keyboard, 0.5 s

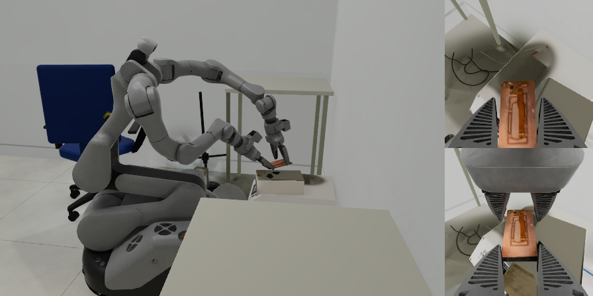R 234 773 1864, 65 66 38, 51 0 -86, 72. L 311 763 1908, 29 94 17, 51 0 -86, 87. Base. Camera 1238, 0 34 94, 100 0 0

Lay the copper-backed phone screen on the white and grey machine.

R> r3 x11 L> d2 r8 w1 e1 z5
